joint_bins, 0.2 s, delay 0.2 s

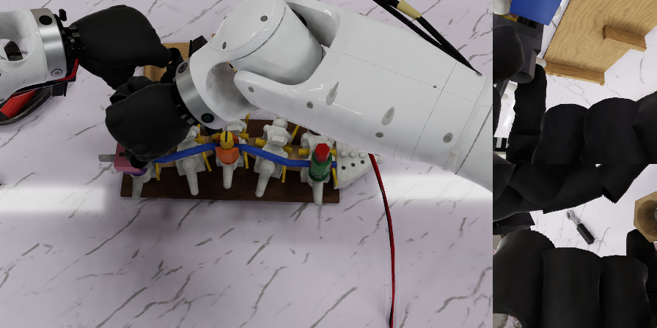R joints -30 -75 8 -75 -125 -32 -39, 427 142 139, 42 19 -89, 38 -92 -2, 30, tips -18 -121 209, -9 -158 202, -24 -125 103, -9 -127 94, 10 -120 89. L joints 49 -44 -34 -77 41 -38 -7, 481 130 128, -36 -38 -85, 76 -65 -4, 9, tips 6 151 190, 4 160 183, -15 136 94, 0 135 82, 16 127 79. Camera 151 -2 700, 35 2 -93, 0 -100 -2

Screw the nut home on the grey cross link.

128 129 128 127 129 128 129 92 128 128 128 128 128 128 128 128 128 128 128 128 128 128 128 128 128 128 128 128 128 128 0 128 128 128 128 128 128 128 128 128 128 128 128 128 128 128
